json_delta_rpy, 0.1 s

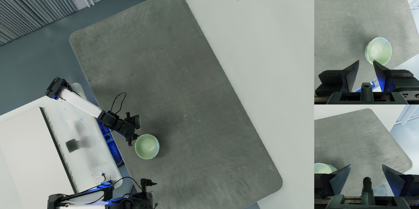R 246 -409 182, 59 -25 -77, -40 -92 0, 88. L 288 -100 147, 31 -37 -87, -32 -91 27, 41. Camera 389 -144 1246, 5 12 -99, 90 -43 -1

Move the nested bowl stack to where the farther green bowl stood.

{"done": true}
